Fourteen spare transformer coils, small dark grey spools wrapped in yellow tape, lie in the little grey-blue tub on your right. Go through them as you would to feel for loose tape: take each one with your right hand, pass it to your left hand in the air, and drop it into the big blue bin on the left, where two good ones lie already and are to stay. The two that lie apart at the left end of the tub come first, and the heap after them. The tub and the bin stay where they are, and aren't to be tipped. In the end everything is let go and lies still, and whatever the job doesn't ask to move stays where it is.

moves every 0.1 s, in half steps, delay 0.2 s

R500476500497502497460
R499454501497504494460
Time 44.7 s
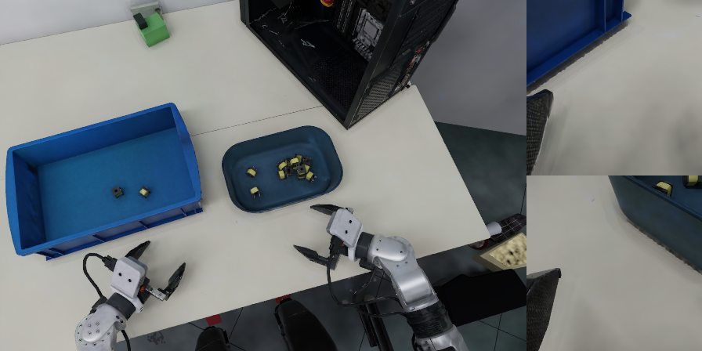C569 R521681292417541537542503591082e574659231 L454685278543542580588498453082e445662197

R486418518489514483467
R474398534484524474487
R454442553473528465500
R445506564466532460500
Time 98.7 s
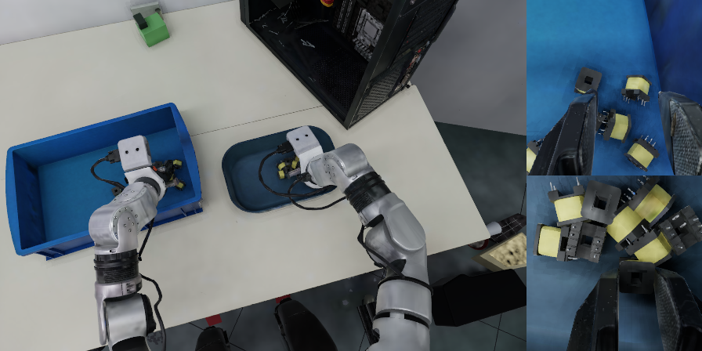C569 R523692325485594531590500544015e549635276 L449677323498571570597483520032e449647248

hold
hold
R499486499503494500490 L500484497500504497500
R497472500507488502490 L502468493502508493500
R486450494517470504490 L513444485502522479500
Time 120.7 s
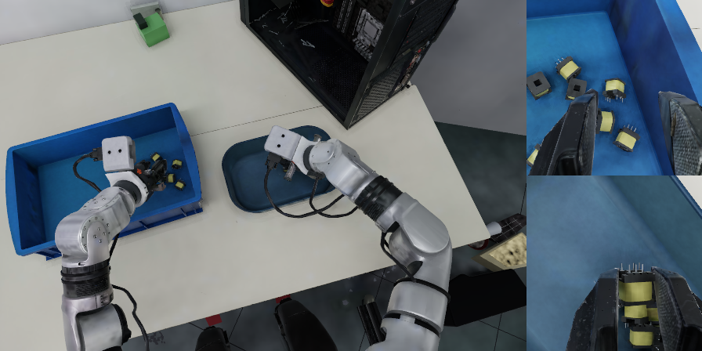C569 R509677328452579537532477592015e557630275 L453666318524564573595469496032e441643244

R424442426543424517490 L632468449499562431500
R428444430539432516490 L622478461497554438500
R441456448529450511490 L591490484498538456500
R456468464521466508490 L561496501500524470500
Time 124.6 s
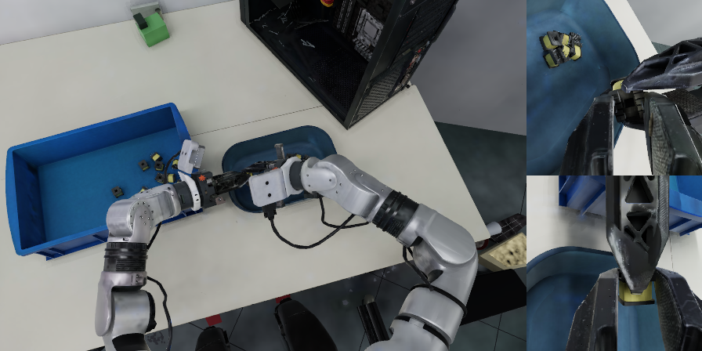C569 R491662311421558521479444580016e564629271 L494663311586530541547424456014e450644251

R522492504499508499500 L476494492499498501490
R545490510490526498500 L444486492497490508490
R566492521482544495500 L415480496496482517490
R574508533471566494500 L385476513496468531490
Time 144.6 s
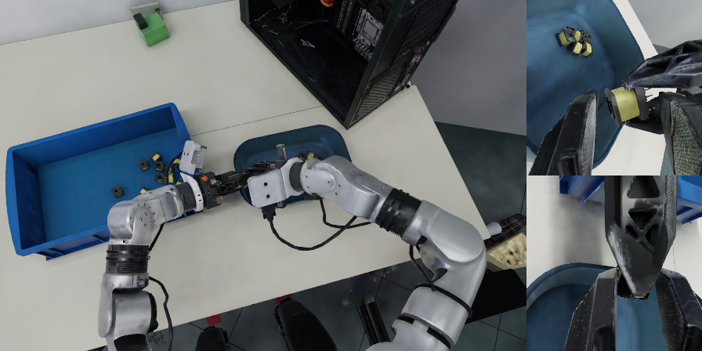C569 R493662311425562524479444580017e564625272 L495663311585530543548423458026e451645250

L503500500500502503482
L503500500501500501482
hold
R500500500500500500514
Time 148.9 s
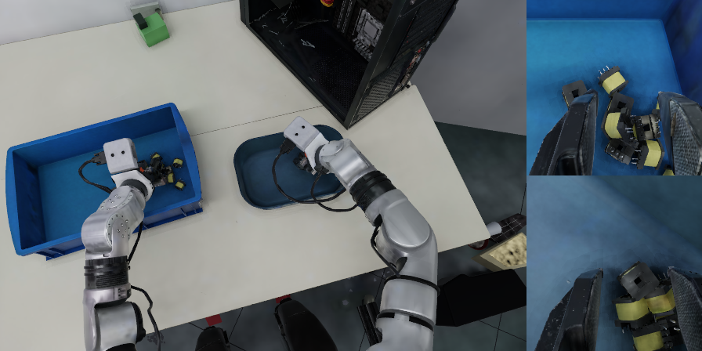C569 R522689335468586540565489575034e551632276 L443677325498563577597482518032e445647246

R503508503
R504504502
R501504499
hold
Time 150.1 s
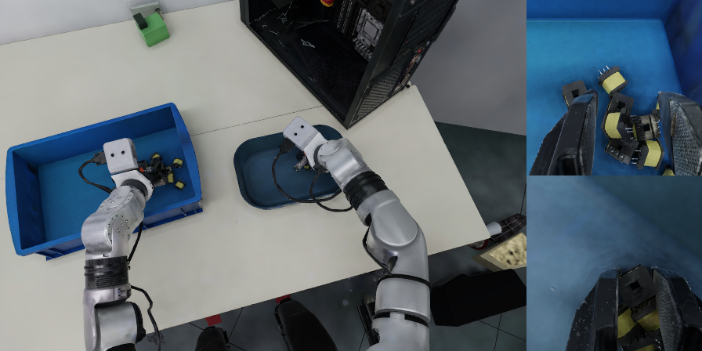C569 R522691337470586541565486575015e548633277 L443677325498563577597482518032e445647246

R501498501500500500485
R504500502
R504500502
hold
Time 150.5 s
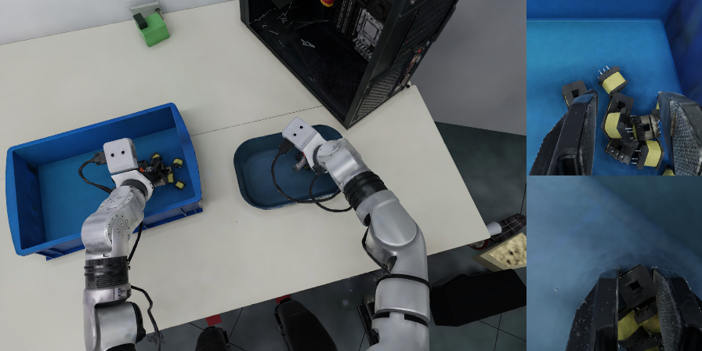C569 R522691336470586541564487575015e547633277 L443677325498563577597482518032e445647246

hold
hold
R499484496504494502490 L507476490499506493500
R499468490507490502490 L516452482501512486500
R480442469514472506490 L560432462500528473500
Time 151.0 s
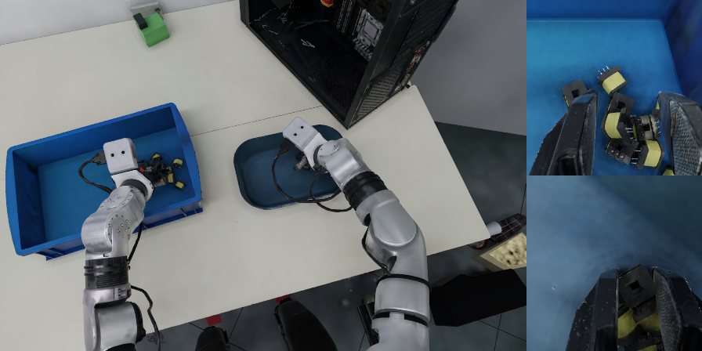C569 R522691336470586541564487575015e549633277 L442677325498563577597482518032e445647245

R465428456521458508490 L598422451502540463500
R425424433531432513490 L631434439501550453500
R396428422538416514490 L642448435499554449500
R387432419543408517490 L640460440501560442500
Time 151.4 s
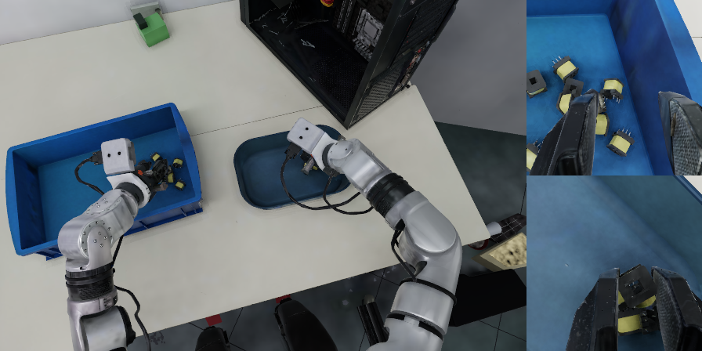C569 R523682334465583544555480581015e558628275 L450667320515563577595471506032e442646244

R393436419545408516490 L641464441501568436500
R407444428542416513490 L618478460498564439500
R414446435539424513490 L597494476495558445500
R437460455528446510490 L568506497497540462500
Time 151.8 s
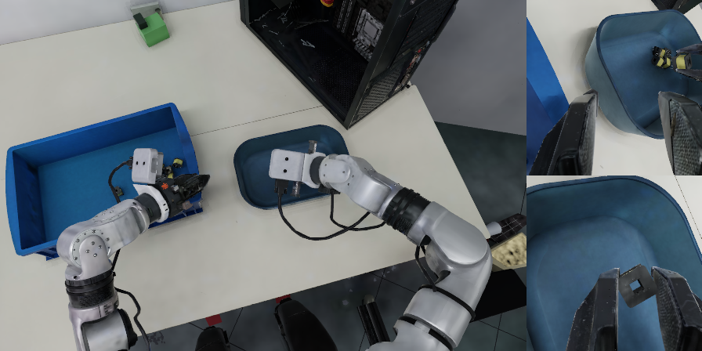C569 R504669319434567534506459591015e565625271 L476659309564547560573439470032e443647243

R450466467519460509490 L552514507497526473500
R474476486511480506490 L529510508498512486500
R486484497505492506490 L513504505499504493500
R493488501e501510499 L504498502
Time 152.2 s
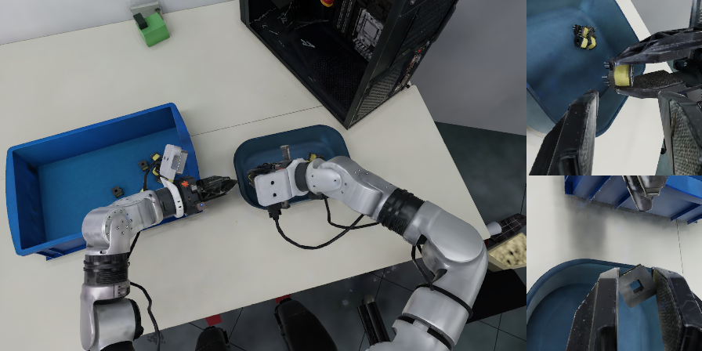C569 R494664311422560520479446581015e564626271 L488659308585531542549424457032e445645247

R494490503 L506496500
R497490503 L506496500
R497490503 L506496500
R499494501 L503496500
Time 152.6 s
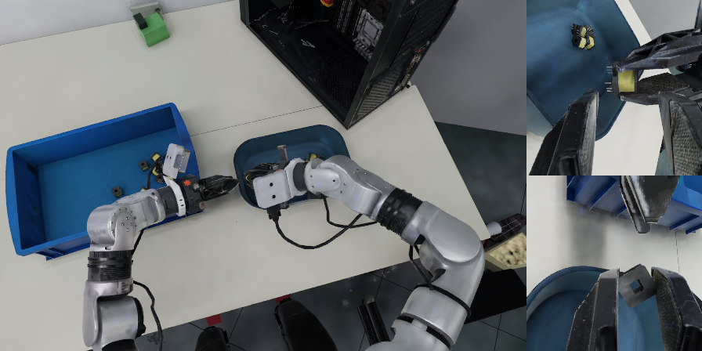C569 R493663310421559519478444580015e564626271 L488660308586530541548424456032e446644248

R501496501 L503496500
hold
hold
hold
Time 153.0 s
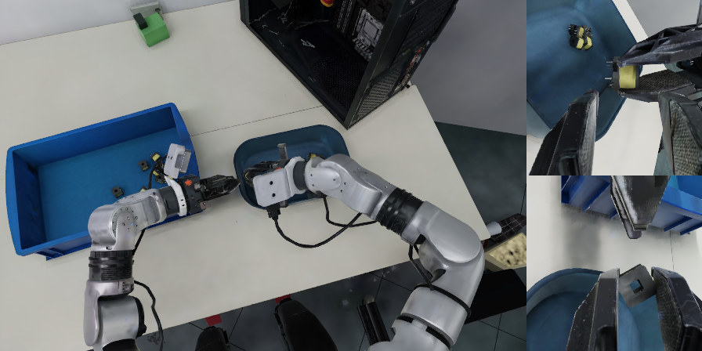C569 R493662311421558520479444580015e564627271 L489660308586530541547423456032e446644248

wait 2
L511506506
L525510512
L532512517
L530512518
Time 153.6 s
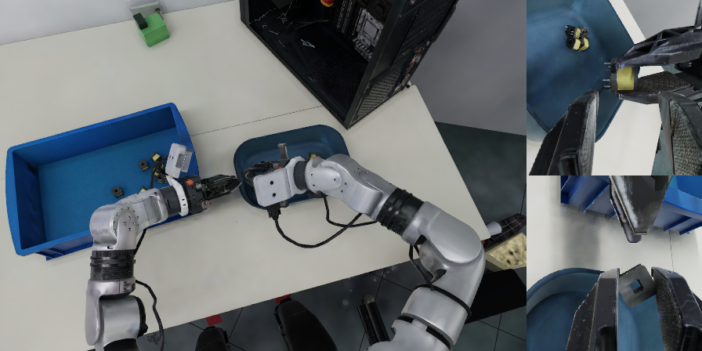C569 R493662311421558520479444580015e564627271 L490660308587529541546423456032e447645248

L519510515
L512508510
L505504506
L504502504
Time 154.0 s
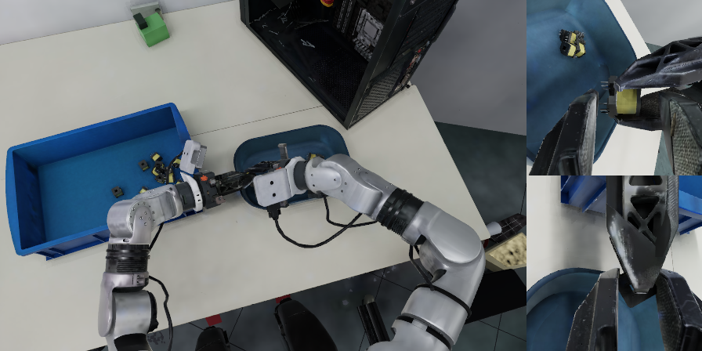C569 R493662311421558520479444580015e564627271 L496662311587528541545422457032e451645251

L501500504501500504468
L500500503501500504468
L500500503501500504482
L501498501503502503485
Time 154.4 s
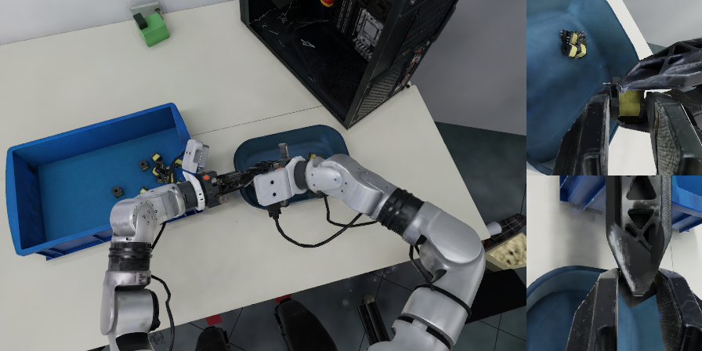C569 R493662311421558521480444580015e564627271 L496662311587528541546422457019e451645251

L501498501501500501485
L500500500501500501485
R497502497
R497502497
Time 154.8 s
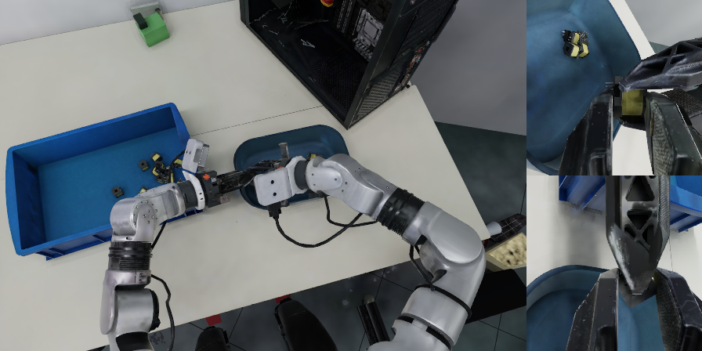C569 R493662311421558521480443580015e565627271 L496662311586529541547423457015e452645251

hold
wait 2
R499500499500498500514
R499500499500498500514
R507496499499502499510 L492494497
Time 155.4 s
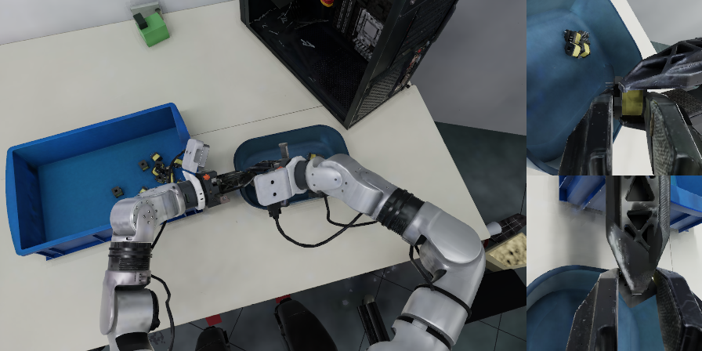C569 R493662311421558521480443580016e565627271 L496662311586530541547423457015e451645251

R522492504499510499500 L482494492500500503490
R545488508490526495500 L448484488498498513490
R563486513483542496500 L418476488499494523490
R577500522472562493500 L385464496498490542490
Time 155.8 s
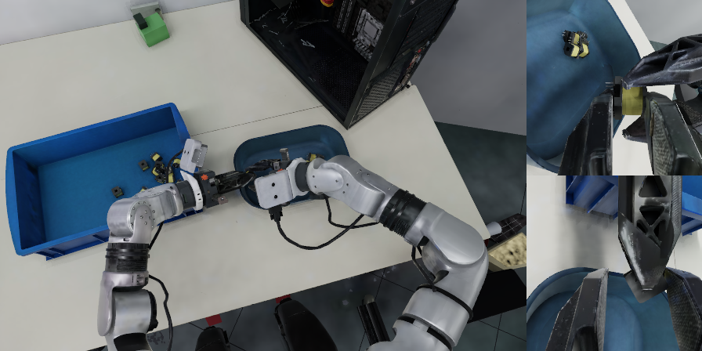C569 R494661310421558520480445581028e566626270 L494661311586531541548424456015e450643251

R577510527468572494500 L370456506498486557490
R578526535462580491507 L358478516492480578490
R578534537462582491507 L353508520489474589490
R579538539462582488505 L373562519490472593490
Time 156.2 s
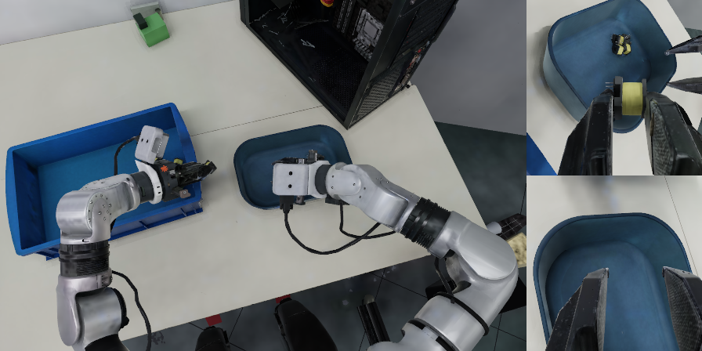C569 R507662313434566536508459591029e571621267 L475652312572551548569442457015e443633250

R580540537462582488500 L388604513492470594490
R582540539462584488500 L430616507495478572490
R583542538462584488500 L462604505498486548490
R574544530465578489500e462524527 L477574505502490526490
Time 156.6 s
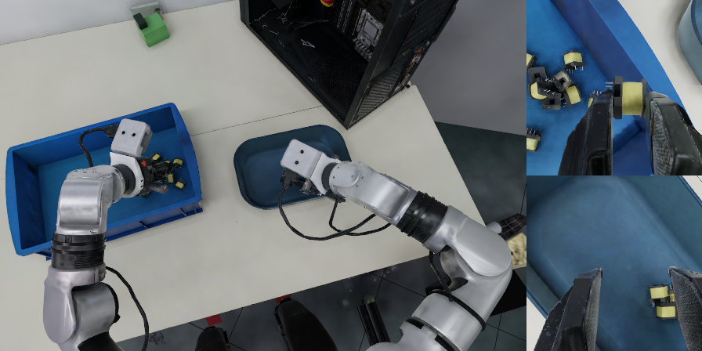C569 R518669319458579545548477585035e568621268 L456663315530580552594484471015e443627251

R567542526469572490500e459526524 L481548506504494516490
R550536516478554493500 L484522504502496509518
R539528510483540494500 L489510502501496507518
R525516504490522495500 L487504501500496506515
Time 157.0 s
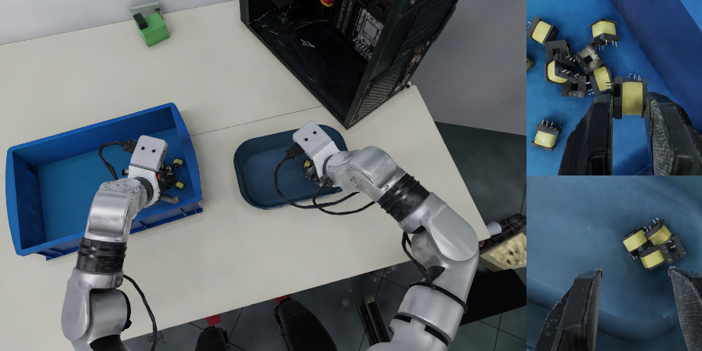C569 R527677324480588542576487564035e562625273 L453676315516584552597498474015e444635250

R514508501494510497500 L489504500
R513498502 L487504498
R510496502 L487504498
R508496500 L490502498
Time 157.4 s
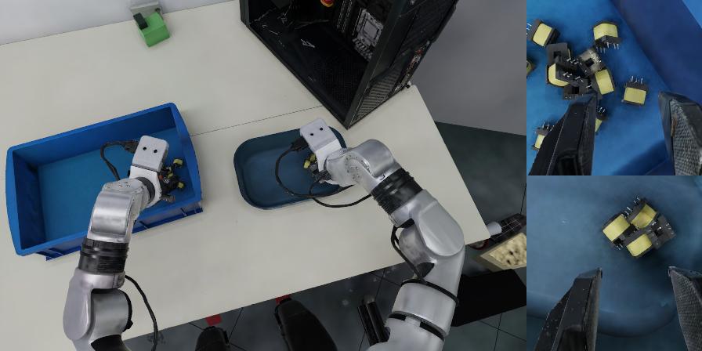C569 R531681325488592538585490551035e559627274 L454676315515583553597499474032e444636250

R510496502 L493502498
R507496502 L496500498
R504498502
R504500502
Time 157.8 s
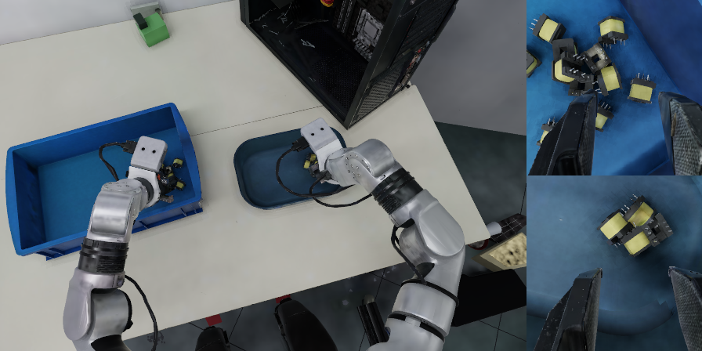C569 R531680326489592538586490551035e559627274 L452677315513584553597500476032e444636250

hold
hold
hold
hold
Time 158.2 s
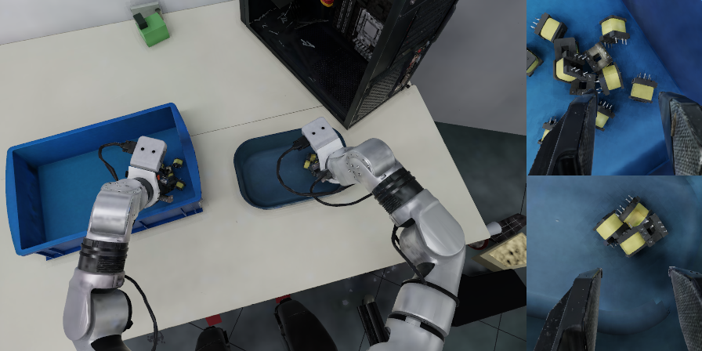C569 R532680326489592538586489550035e559626274 L452677315513584553597501476032e444636250

R510474502503506503495
R518450505505510506495
R546446515515526519500
R567456523521538529500
R561482522520536528500
R526498520516522523500
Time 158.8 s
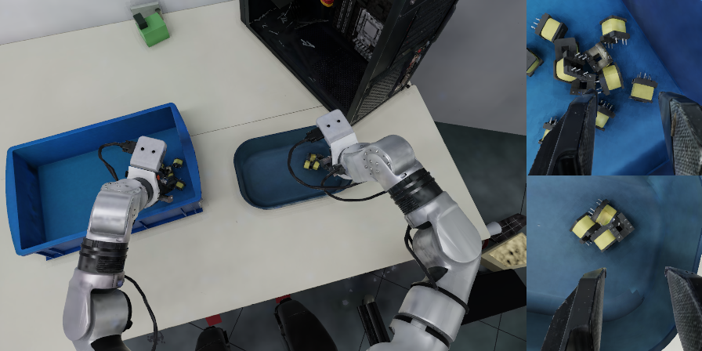C569 R539674327490589544591491540031e563624272 L452677315513584553597501476032e444636250

R504514513511510515500e512532489
R501518510507504507500e505532493
R500522508
R501522507
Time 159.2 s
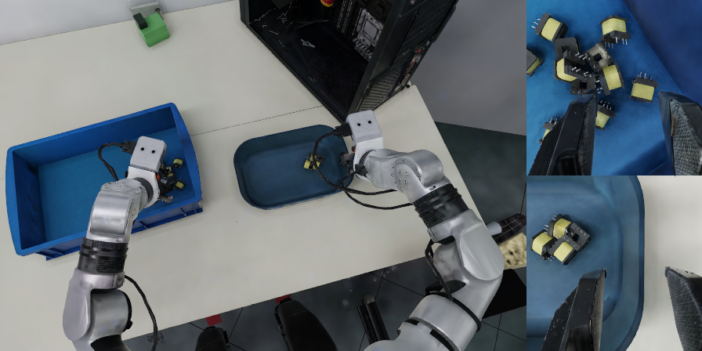C569 R546675329487585552597499526031e570627267 L452677315513584553597501476032e444636250

R501528504
R500524503
R501520501
R501518499
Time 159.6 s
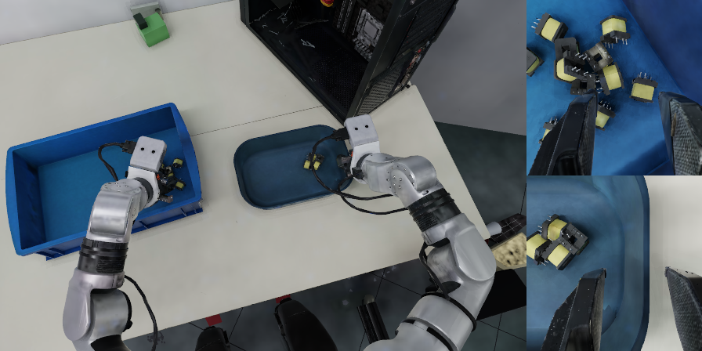C569 R546679330487584553597499526031e569630267 L452677315513584553597501476032e444636250

R501512499500500500470
R501508499500500500470
R501506499499500501484
R503506497499500501496
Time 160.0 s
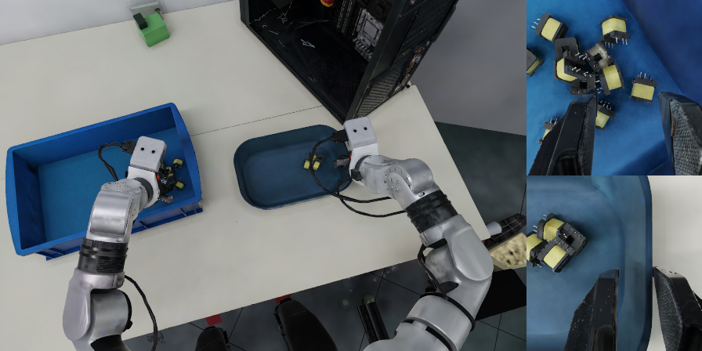C569 R546681330486583554597499526011e569632267 L452677315513584553597501476032e444636250

R503506497
R502506496
R502506496
R502506496
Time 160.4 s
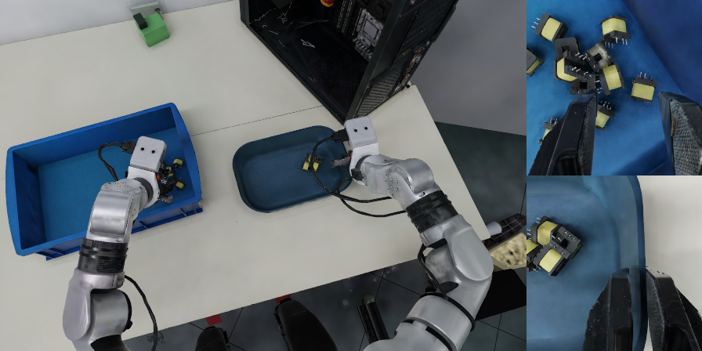C569 R546681331486583554597500526005e569632267 L452677315513584553597501476032e444636250

R502506496
R502506496
R497506497
R494506497
R486506497499498499496
R475506496497494500496
R469506496497492500496
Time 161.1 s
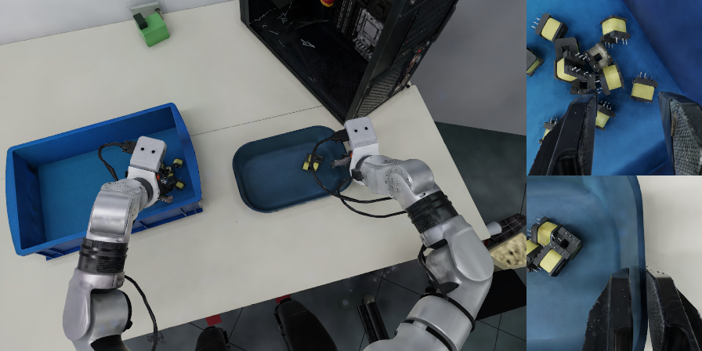C569 R546681331486583554597500526005e569632267 L452677315513584553597501476032e444636250

R465506494497492500496
R472506493497494500496
R476506495497494500496
R483506494496494501496
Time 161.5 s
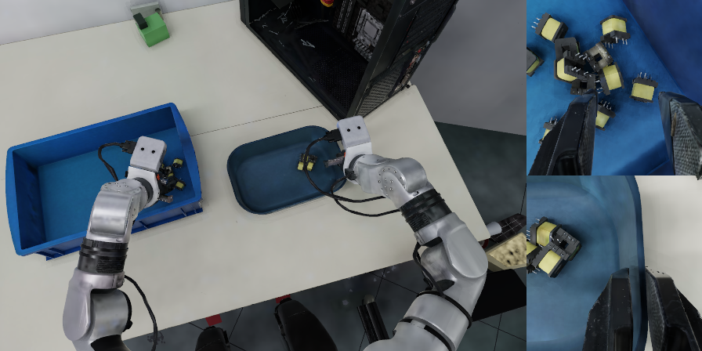C569 R542681331486583555596498528005e568632268 L452677315513584553597501476032e444636250

R487506495
R490506493
R490506493
R490506493
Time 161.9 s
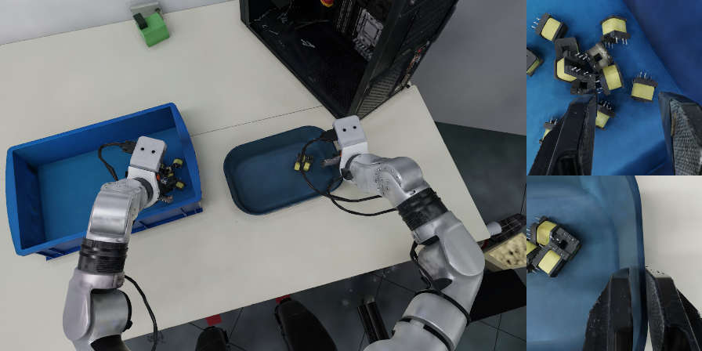C569 R541681331485583554596499529005e567633268 L452677315513584553597501476032e444636250

R492506494
R492506494
R495506494
R497506494
R496506493497498500526
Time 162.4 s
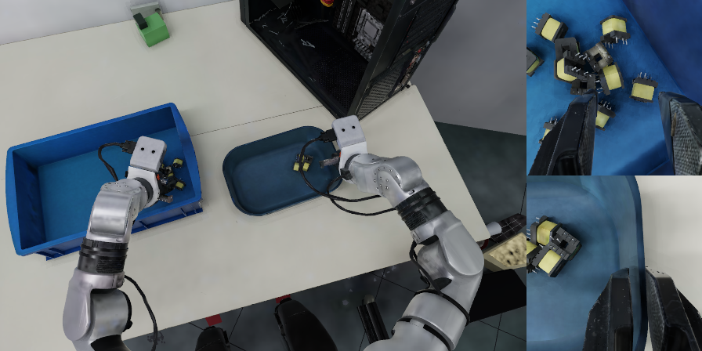C569 R540681331484583554595499530005e567633269 L452677315513584553597501476032e444636250

R493508493497498500526
R496494498500500500518
R502472509506504500500
R504452510506504500500
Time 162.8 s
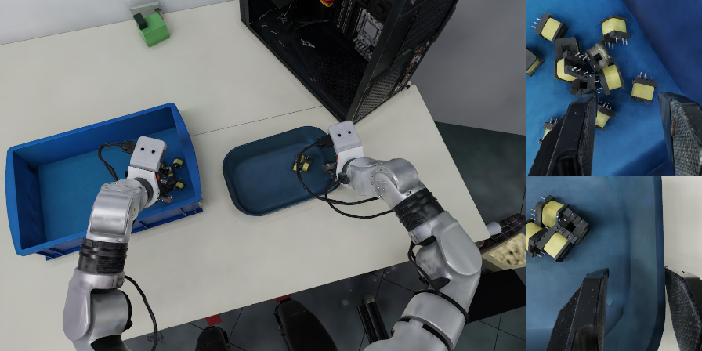C569 R539684329483585550595500532028e567633269 L452677315513584553597501476032e444636250

R505434514507504502500
R504428516507504502500
R504432510506504503500
R504452510506504503500
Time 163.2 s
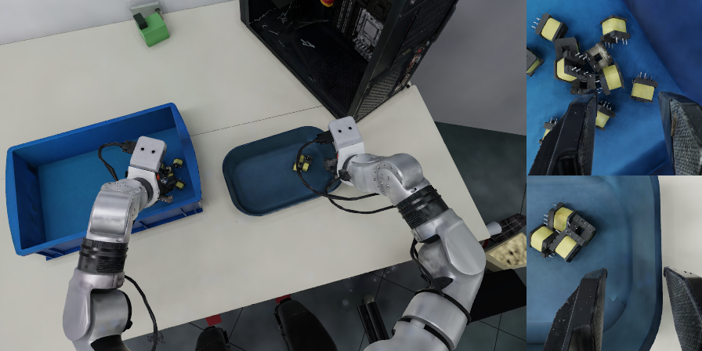C569 R538678328483585550595499533029e567631269 L452677315513584553597501476032e444636250

R507470510506504503500e500500500
R505480512507504502500e499506501
R508478514508504500500
R511480515507504499500
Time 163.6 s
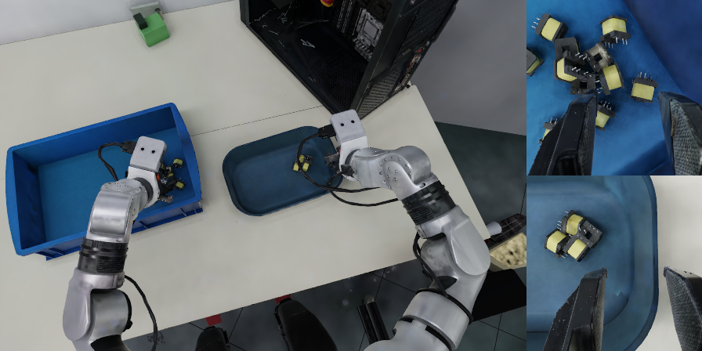C569 R538674328482585549594501533029e567629269 L452677315513584553597501476032e444636250

R507484513506504500500
R505486512506504500500
R504490507
R500492506
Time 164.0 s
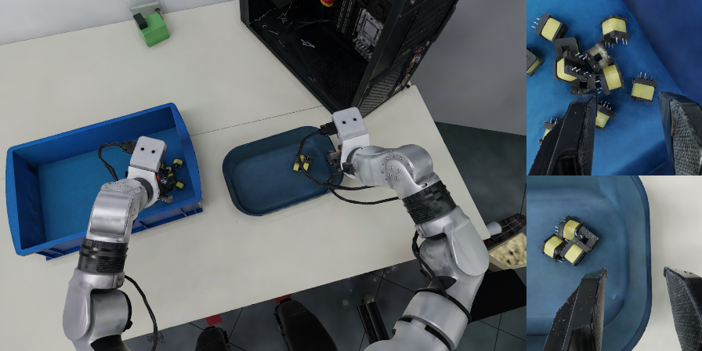C569 R539672329483585550595500532029e567629269 L452677315513584553597501476032e444636250

R500496503
hold
hold
hold
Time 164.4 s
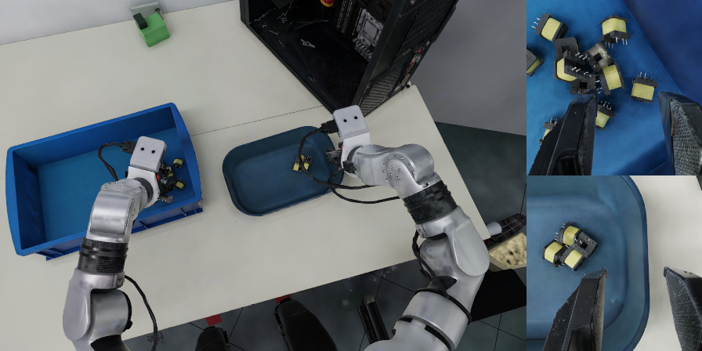C569 R539671330483584552595500531029e567629269 L452677315513584553597501476033e444636250

R493486495499496496506
R486474491496492493506
R460494471491482484500
R436524453485474478500
R433552453484472479500
R448558467489476483500
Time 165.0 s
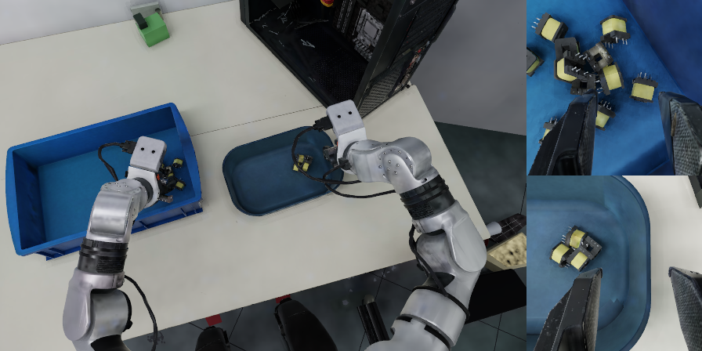C569 R535668329486585551593494537035e564628271 L452677315513584553597501476033e444636250

R472552482492486488500
R489544494495492491500
R499528496496496496500
R500518497e494514500
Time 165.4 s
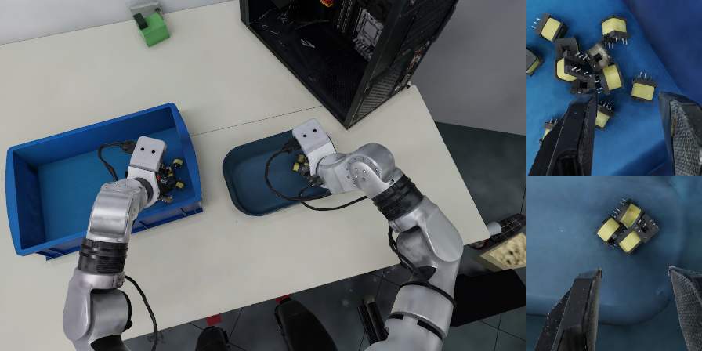C569 R526675324487589544587489548035e560631273 L452677315513584553597501476033e444636250

R500510494e497512500
R500506497
R500504497
R499506496
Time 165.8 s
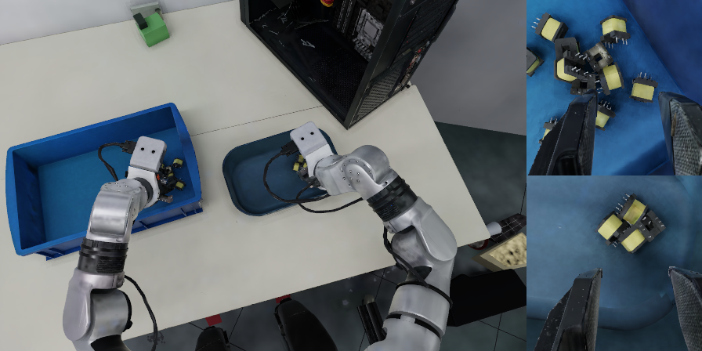C569 R526678324488589543586488549035e559632274 L452677315513584553597501476033e444636250

R499506496
R500506494
R500504497
hold
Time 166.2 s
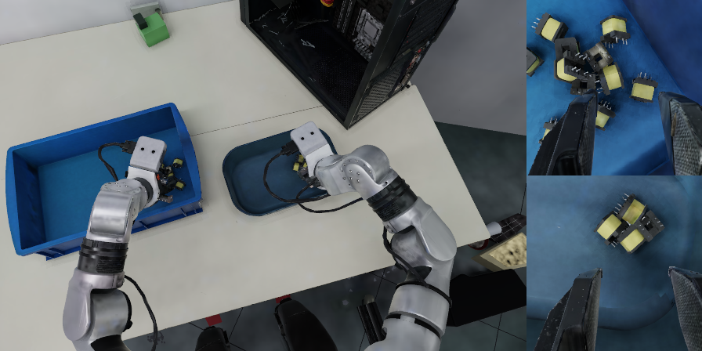C569 R526678324488589543586488549035e559633274 L452677315513584553597501476033e444636250

hold
hold
R493508520504516510500
R487518536506530519500
R487522545506538524500
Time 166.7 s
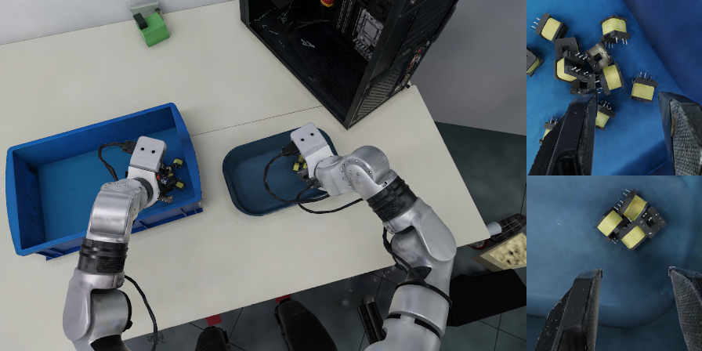C569 R526679323488590542586489549035e558633274 L452677315513584553597501476033e444636250

R492518545506538522500
R495526539505524514500
R497534535504512504500
R501536531
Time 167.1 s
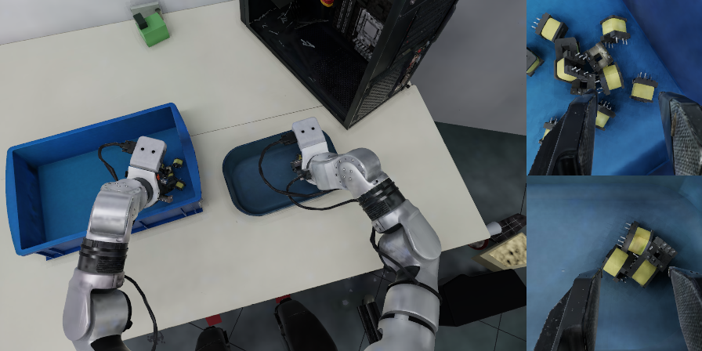C569 R523683329485587547595499532035e554637274 L452677315513584553597501476033e444636250

R500532527
R503522521
R504520513
R506516503
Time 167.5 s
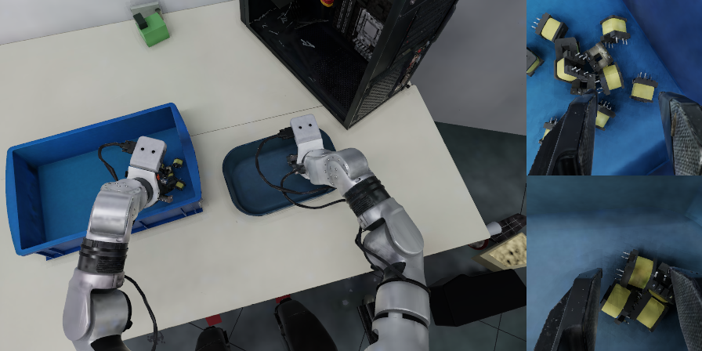C569 R521688335485586549596500528035e549638275 L452677315513584553597501476033e444636250

R506514500
R506512497
R504512496
R505510493
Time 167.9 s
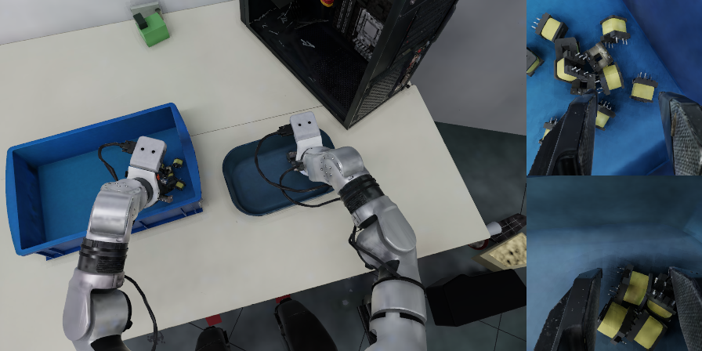C569 R521689337485585550596500528035e547637276 L452677315513584553597501476033e444636250

R505510493
R503510494
R505510493
R505510493497500497465
